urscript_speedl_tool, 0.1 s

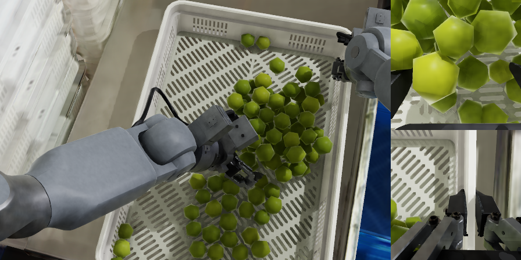R 310 1029 626, 9 90 42, 98 -1 -21, 11. L 104 1048 463, 53 79 30, 49 0 -87, 98. Camera 1101, 0 90 44, 100 0 0

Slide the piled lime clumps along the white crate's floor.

speedl(in_tool([0.000, 0.000, 0.000, 0.00, 0.00, 0.00]), a=5) # right
rq_move(255) # right
speedl(in_tool([-0.018, -0.008, -0.010, 0.02, -0.01, 0.00]), a=5) # left
rq_move(9) # left
